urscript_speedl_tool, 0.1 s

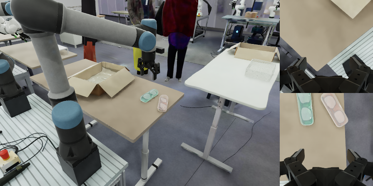R 47 428 892, 1 100 0, 71 -1 -70, 85. L -740 350 1337, 0 100 2, 17 2 -98, 85. Camera 664, 0 52 86, 100 0 0

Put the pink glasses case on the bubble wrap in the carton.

speedl(in_tool([0.105, 0.093, 0.189, 0.00, -0.01, -0.78]), a=5) # right
rq_move(0) # right
speedl(in_tool([0.000, 0.000, 0.000, 0.00, 0.00, 0.00]), a=5) # left
rq_move(0) # left
